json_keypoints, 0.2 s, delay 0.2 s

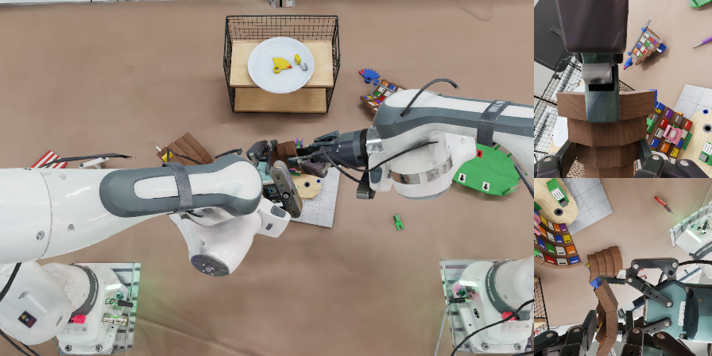R 274 -17 286, 9 85 -52, -82 36 45, 32. L 294 23 245, 79 -35 -50, -61 -36 -70, 62. Camera -41 28 1065, 32 2 -95, -1 -100 -3
{"right": {"points": [262.8, -119.3, 348.3, 294.9, -26.8, 274.4, 252.8, -8.0, 297.5]}, "left": {"points": [199.5, 65.3, 305.5, 268.9, 7.9, 216.2, 319.1, 37.6, 273.8]}}

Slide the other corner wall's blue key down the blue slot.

{"right": {"points": [262.5, -120.1, 347.5, 281.7, -21.7, 280.7, 265.3, -14.5, 289.7]}, "left": {"points": [199.3, 65.2, 305.5, 281.0, 15.1, 230.3, 306.6, 30.2, 259.7]}}
